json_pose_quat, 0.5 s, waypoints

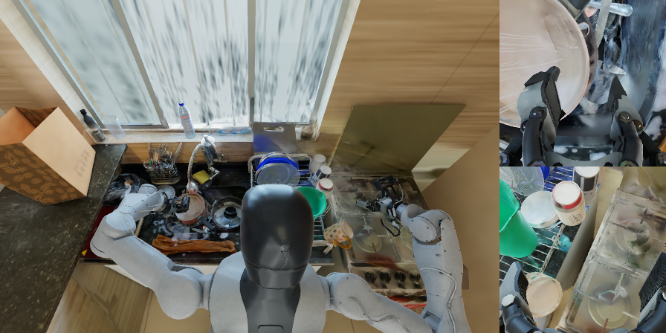R 361 -440 441, 76 34 -56, 41 -91 -1, 121. L 398 416 149, 2 -44 -90, -100 -4 -1, 48. Camera -121 43 1246, 62 1 -78, 1 -100 0
{"right": {"position": [0.361, -0.440, 0.441], "rotation": [0.100, -0.863, -0.181, -0.461], "gripper": 0.121}, "left": {"position": [0.398, 0.416, 0.149], "rotation": [0.153, 0.701, -0.677, 0.165], "gripper": 0.048}}

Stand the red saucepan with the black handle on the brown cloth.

{"left": {"position": [0.400, 0.393, 0.097], "rotation": [0.155, 0.700, -0.677, 0.165], "gripper": 0.036}}
